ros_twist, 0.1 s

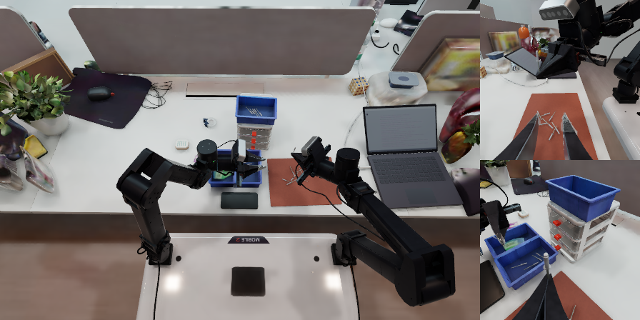R 288 -141 183, 63 70 -33, 74 -67 1, 1. L 261 -30 173, 1 -100 -1, -100 -1 2, 21. Camera -155 44 937, 49 0 -87, 0 -100 0

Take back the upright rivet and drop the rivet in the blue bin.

right_twist: {linear: {x: 0.198, y: 0.106, z: 0.131}, angular: {x: -0.51, y: 0.58, z: -0.48}}
right_gripper: {position: 0.000}
left_twist: {linear: {x: -0.006, y: 0.046, z: 0.000}, angular: {x: 0.00, y: 0.00, z: 0.00}}
left_gripper: {position: 0.022}
